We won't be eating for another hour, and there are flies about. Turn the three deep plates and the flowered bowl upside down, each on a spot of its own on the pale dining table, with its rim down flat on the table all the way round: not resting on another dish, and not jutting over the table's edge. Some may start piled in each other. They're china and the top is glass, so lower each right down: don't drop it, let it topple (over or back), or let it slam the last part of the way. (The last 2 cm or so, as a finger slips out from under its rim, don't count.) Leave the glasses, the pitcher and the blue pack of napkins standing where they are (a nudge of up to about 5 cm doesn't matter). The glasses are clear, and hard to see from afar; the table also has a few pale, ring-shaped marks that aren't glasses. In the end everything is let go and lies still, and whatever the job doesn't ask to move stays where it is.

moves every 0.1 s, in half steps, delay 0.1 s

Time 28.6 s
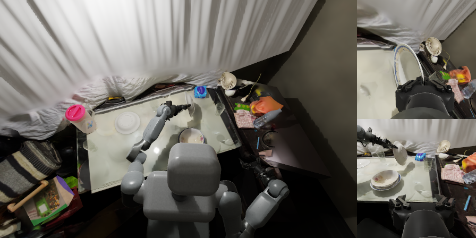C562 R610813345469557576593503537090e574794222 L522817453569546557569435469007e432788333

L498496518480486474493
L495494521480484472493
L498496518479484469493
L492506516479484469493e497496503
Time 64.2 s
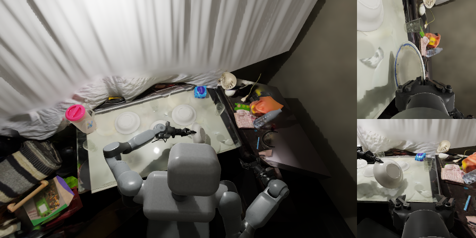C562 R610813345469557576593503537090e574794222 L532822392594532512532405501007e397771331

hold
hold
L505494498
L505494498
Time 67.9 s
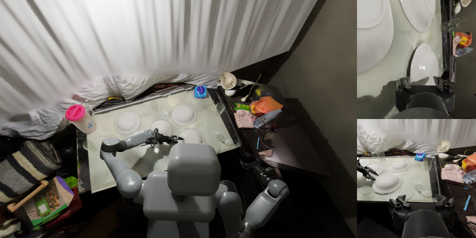C562 R610813345469557576593503537090e574794222 L503857389585551511551414505071e393761335

L468506495500502506500e490476505
L458484492e477462500
L448462492
L441436492
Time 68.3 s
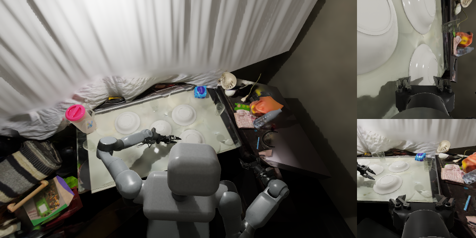C562 R610813345469557576593503537090e574794222 L497854388584553511553415505071e389755334

L443418488
L446406490
L451404489
L455408489
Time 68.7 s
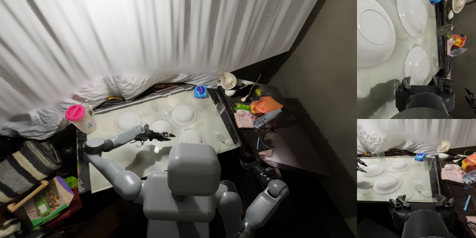C562 R610813345469557576593503537090e574794222 L486836387584553511553415505071e378744327

L455412490
L473452493
L491488497
L496510492
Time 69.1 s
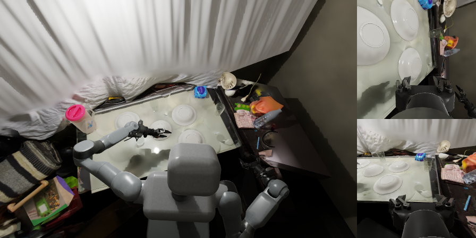C562 R610813345469557576593503537090e574794222 L480821387584553511553415505071e371736320

L493510495
L493510495
L493510495
L495508496
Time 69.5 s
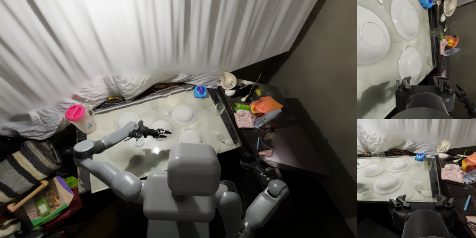C562 R610813345469557576593503537090e574794222 L480821386584553511553415505071e371736320

L494506498
L496504499
hold
hold
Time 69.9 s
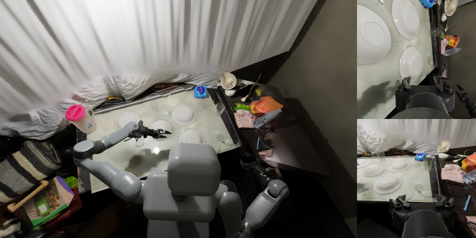C562 R610813345469557576593503537090e574794222 L479822386584554510553416505071e371736320

hold
hold
hold
hold
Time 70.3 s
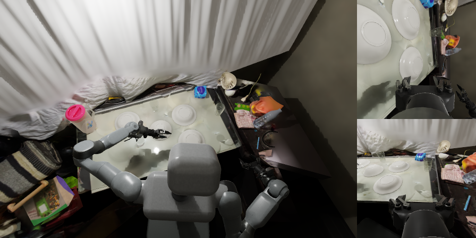C562 R610813345469557576593503537090e574794222 L479822386584554510553416505071e371736319

hold
hold
hold
hold
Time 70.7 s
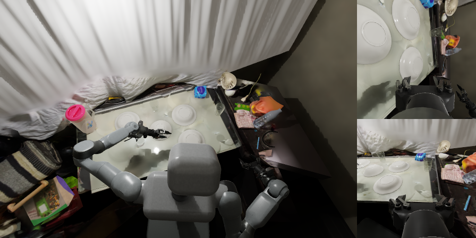C562 R610813345469557576593503537090e574794222 L479822386584554510554416505071e371736319

hold
hold
hold
hold
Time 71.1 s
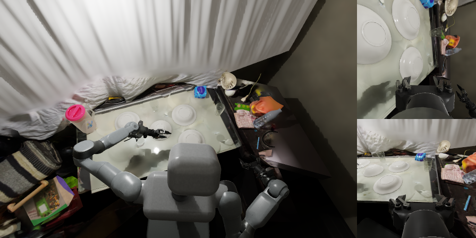C562 R610813345469557576593503537090e574794222 L479822386584554510554416505071e371736319

done
